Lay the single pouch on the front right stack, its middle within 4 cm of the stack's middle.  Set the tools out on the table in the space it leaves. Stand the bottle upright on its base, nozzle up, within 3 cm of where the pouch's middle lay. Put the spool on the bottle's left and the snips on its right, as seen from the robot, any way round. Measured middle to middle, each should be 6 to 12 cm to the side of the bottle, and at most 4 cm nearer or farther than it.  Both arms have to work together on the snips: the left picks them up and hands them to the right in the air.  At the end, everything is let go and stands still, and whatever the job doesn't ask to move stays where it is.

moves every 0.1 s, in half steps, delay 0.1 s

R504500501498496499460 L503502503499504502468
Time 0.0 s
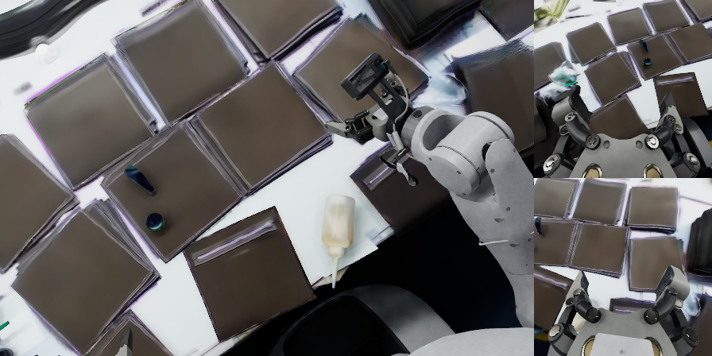C579 R537698324444561556571501570121e618690231 L434688224476556579596500529121e508678127

R507500504500490497460 L508502506496510502468
R518500510499482494460 L518504512493520505478
R527502512499474492460 L524506518492528506495
R536502519499468489467 L529510521489534507500
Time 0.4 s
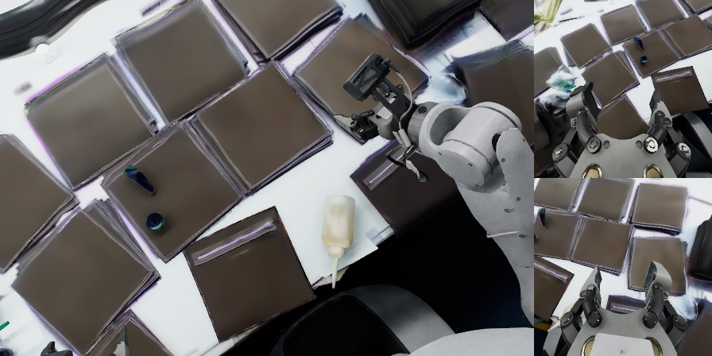C579 R539699324439564546560500580064e622689236 L438689226484558580599504516089e503677126

R539504519499466489481 L531510523488536508500
R541502523499466489494 L529508524488536508500
R539502522497466487500e561460574 L531508523488538508500e420472481
R542500524499466489500e566450580 L531508523488538508500e413464480
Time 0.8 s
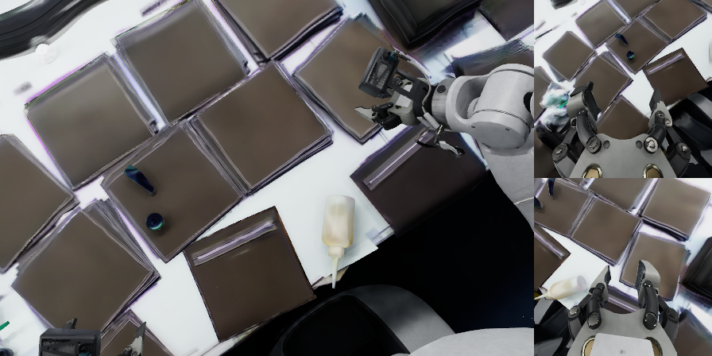C579 R545700326433569527537500593045e630684247 L444691231502564577599510490089e491674124

R543502523500464487500 L532510521487538510500
R540504520499464486500 L532510524487538510500
R537504521499464486500e548432573 L531510525488538508500
R536502519500464487500e550422575 L529508524488538508500e410448509
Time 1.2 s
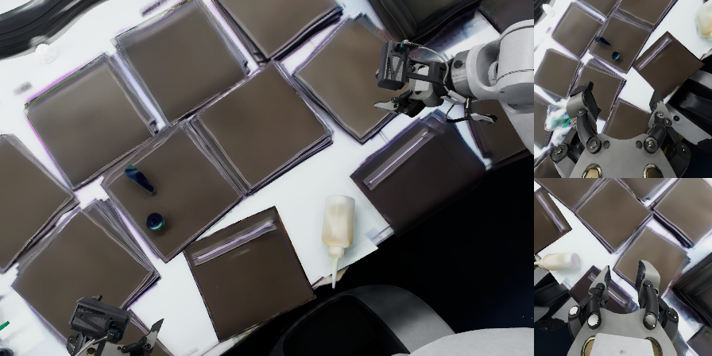C579 R551700327433574509513500599045e638676259 L451693235516570569593513465089e477668123

R543506520501464486500 L531508523488536508500e407440512
R534504515503464487500 L530510520487538510500
R525502510503464487500e523420560 L532510521487538510500
R517500504506464487500e546346579 L528508523488538511500e433458546
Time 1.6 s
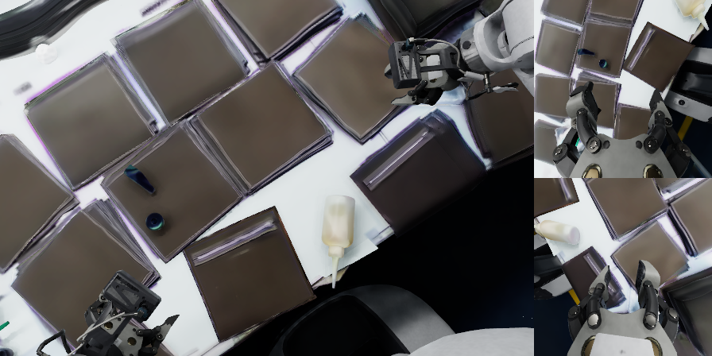C579 R556702328439579489482499598045e645659274 L458695239530578555577514438089e459658129

R528504507510466485500 L529506524490538510500e437458552
R539508506511462483500e515310570 L526508522488538508500
R549508509512458482500e480284572 L528508523488536508500
R554506513510468485500e480320553 L514504514494520508500
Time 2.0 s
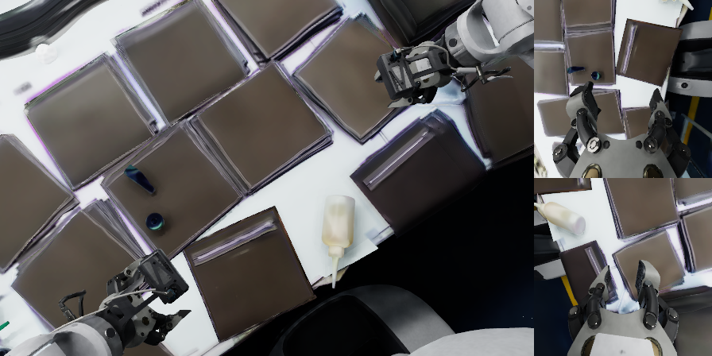C579 R552702326446582482463497593045e646639285 L466697244539583539557512418089e447650140

R574504520512462482500e464308550 L511504512492522509500
R588504526515458479500e449308543 L524508518491532508500e442398567
R596502528515450476500e437316539 L522508521488538511500e442374589
R604498531517444473500e429330532 L519510521486540514500e456366607
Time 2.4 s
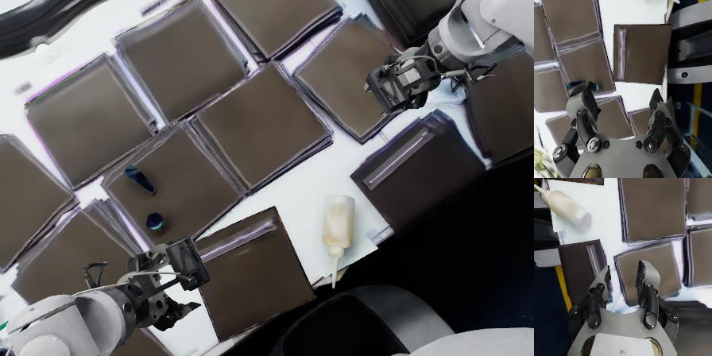C579 R550705322452584474447495585045e640623292 L471698247542586528540510409089e438634152

R608490539521442471500e431352524 L519508521484542516500e472354625
R602486540521442471500e436380515 L519508524484546516500e494352640
R575484531519448474500e443414510 L513510521485546519500e515364639
R534490515514460480500 L510510519489544520500e532390628
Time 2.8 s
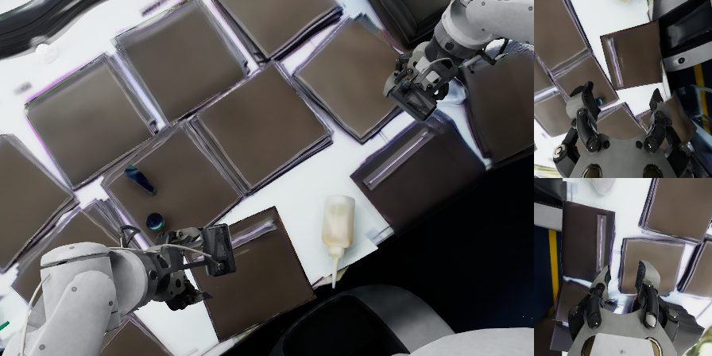C579 R563706325471591471423496563045e631608296 L477700251543589511516504401089e435616170

R511500499510462488500 L520510517497538516500
R509504495511462493500 L531514513503536513500
R509506492511464496500e464462499 L543516507508536509500
R507508488513464497500e464458496 L550516508514536509500e518486535
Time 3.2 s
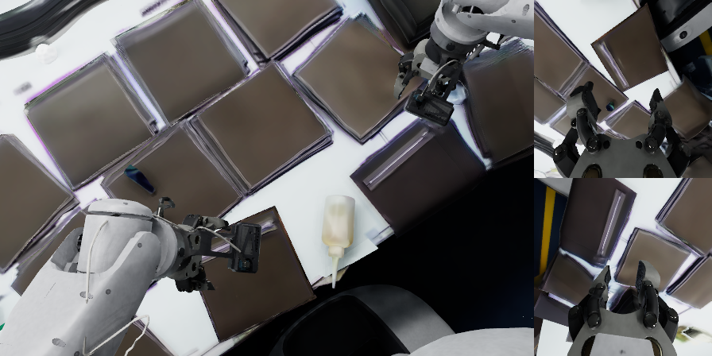C579 R567707324487595473407497536045e623600297 L483702254533594499484505401089e440604188

R512506489515462494500 L555516506515536507500e521478538
R511506486514462499500 L547516503514538509500
R509508486513464500500 L546516504515536507500
R509508486514464499500 L550516505513536506500
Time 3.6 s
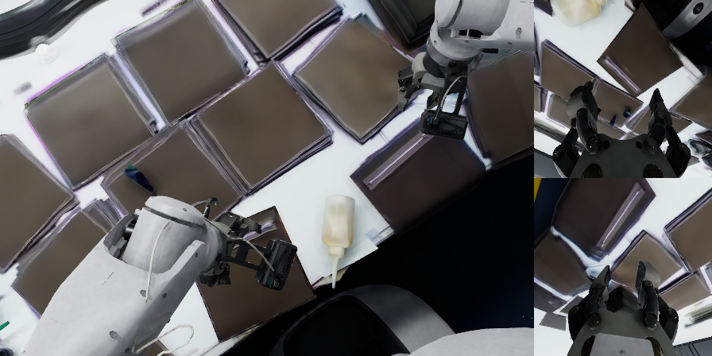C579 R569709322495598481401496510045e620595296 L492706256528596502459514410089e444602195

R509508486514464499500 L554516503513538506500e533476545
R507508485513464500500 L555516506515538507500e539470547
R509508486513464500500 L544518500514538511500
R510508485514464499500 L547518503514536509500
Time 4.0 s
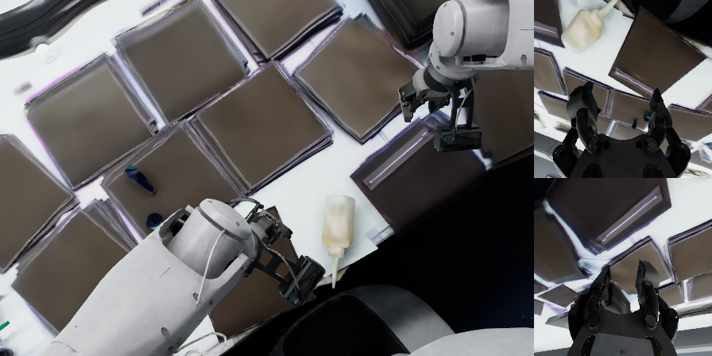C579 R572711319499600491402497483045e621593295 L503709258524597506436520426089e450599203

R509506486513466500500 L550516502514536509500
R507506488511468499500 L551518504515536507500
R506504492508478499500 L551518504515538507500
R504502493506486499500 L549518504514538509500e536500538
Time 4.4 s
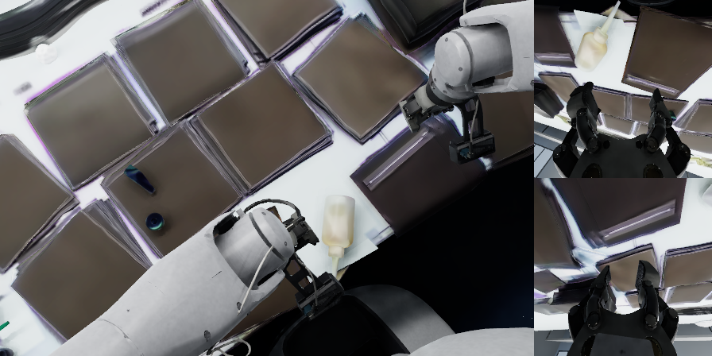C579 R573713317500600499408500462045e621590294 L512712259521597511418523448089e455599209

R501500498503494500500 L551518504512536507500
L549518504514536509500
L547518505515536507500
L549520504515536507500
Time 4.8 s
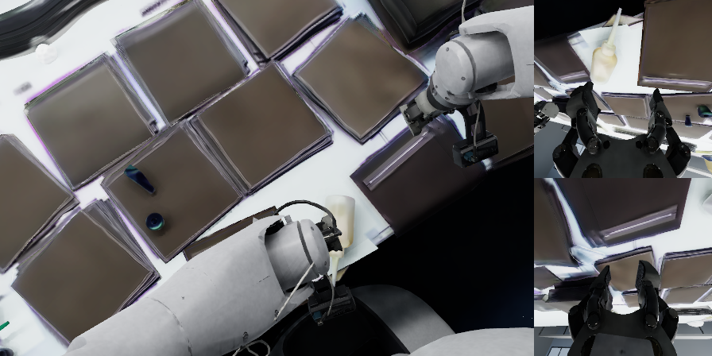C579 R574713317500600500409500459045e621590294 L522716261519597516406522474089e463600216

L543524507514534509500
L535524508511530506500
L524518509509522505500
L518516507506518505500
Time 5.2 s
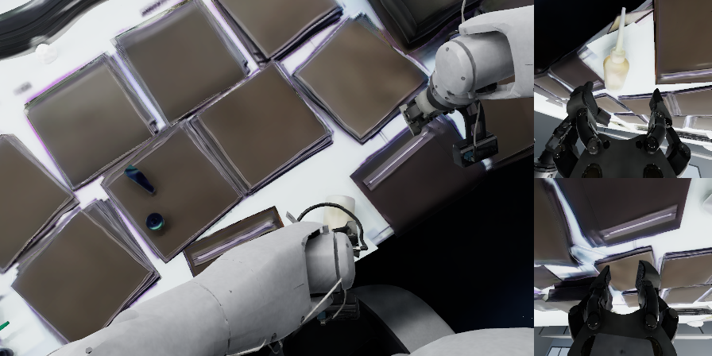C579 R574713317500600500409500459045e621590294 L529720263518596521402519496089e469601221

L518514507506516502500
L513512506504512501500
L510510503503510503500
L510508503503510503500
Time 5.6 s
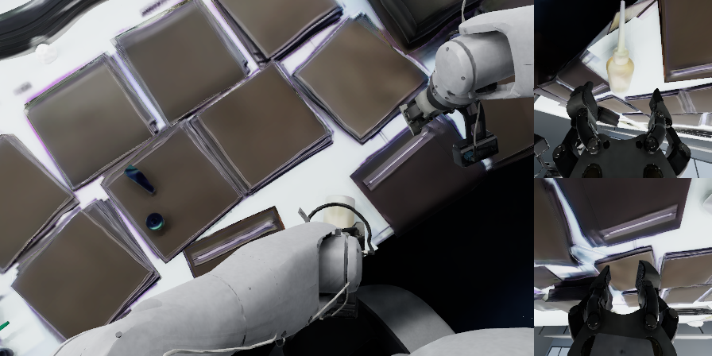C579 R574713317500600500409500459045e621590294 L532722265518596523402517506089e473602223

L507508501502506501500
L506508502503506503500
L507508504503508503500
L507506504502508501500
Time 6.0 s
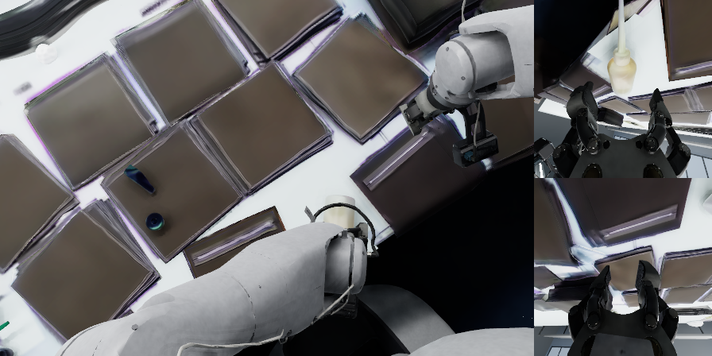C579 R574713317500600500409500459045e621590294 L534723265518595524402516511089e475603224

L504504501e497510500
Le493510499
hold
hold
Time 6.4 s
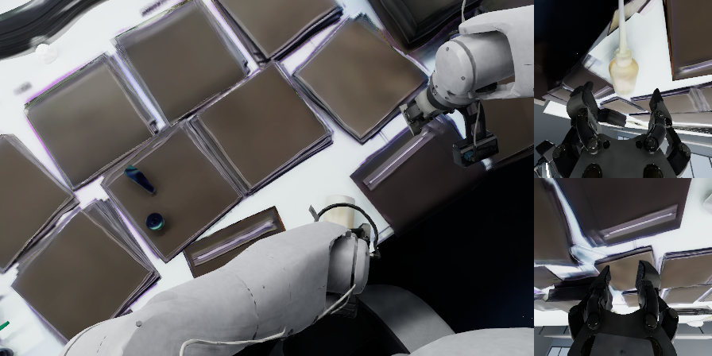C579 R574713317500600500409500459045e621590294 L534723265518595523402516514089e475604225

hold
L500508503
L501516506
L505536509
L511552512
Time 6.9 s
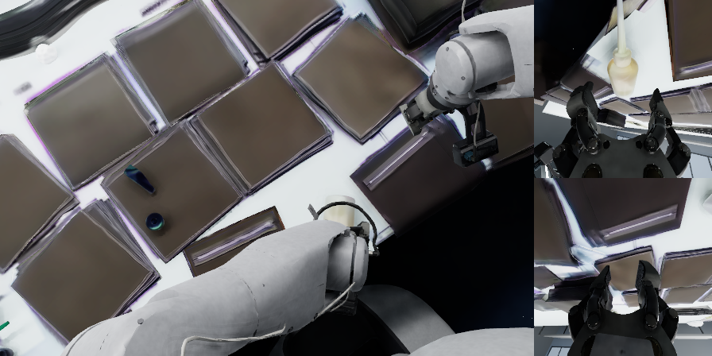C579 R574713317500600500409500459045e621590294 L534727267518595524402516513089e476607226

L513558513502500501500
L513558513e511562506
L511544509e502552501
L510530503
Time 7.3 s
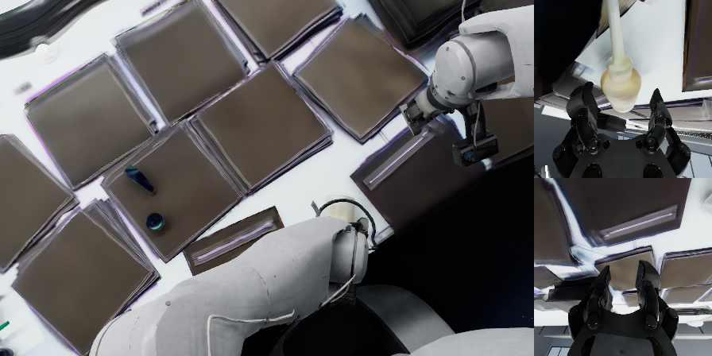C579 R574713317500600500409500459045e621590294 L536737270518595524402515513089e479616227

L505512504501500498460
L504504498501502498460
L501502498500502500460
L498502499500500500460
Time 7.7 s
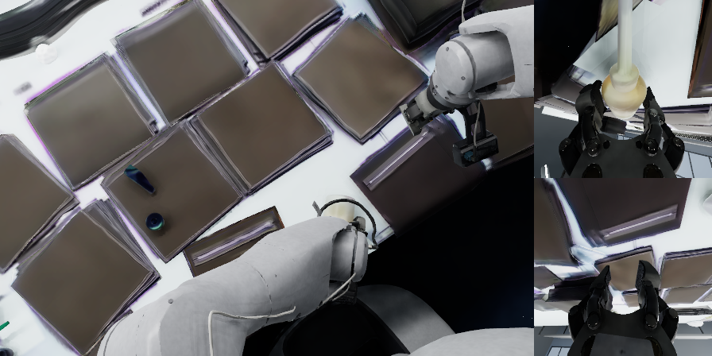C579 R574713317500600500409500459045e621590294 L537739270518595525402515514066e479619227

L498502499500500500460
L500502497500500500460
L498490499
L498478499
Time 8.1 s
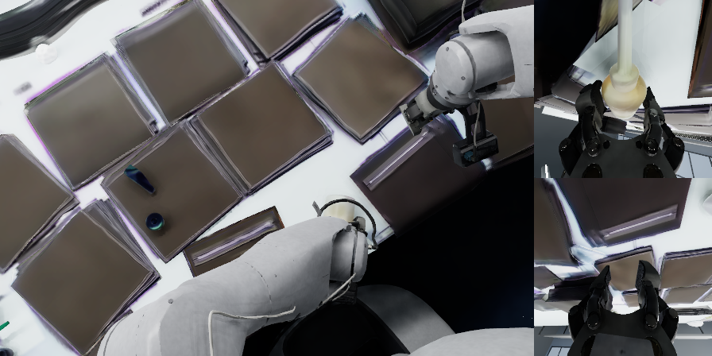C579 R574713317500600500409500459045e621590294 L537739270518595525402515514066e479618227

L500460500
L502446504
L502452504e479478491
L502462504e479486491
